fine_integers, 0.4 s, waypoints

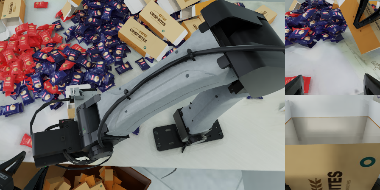R 59 -113 86, 47 30 -83, 7 -95 -31, 66. L -3 25 65, 81 -56 -18, -57 -82 -1, 70. Camera -127 -236 610, 42 -9 -90, -20 -98 0
5922,-11309,8574,-27343,183,-7074,6649,-265,2487,6507,20529,-6583,17262,7007

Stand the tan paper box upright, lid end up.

7014,-8636,10100,-24616,-3549,-10472,6450,-243,2511,6534,20529,-6584,17265,6960
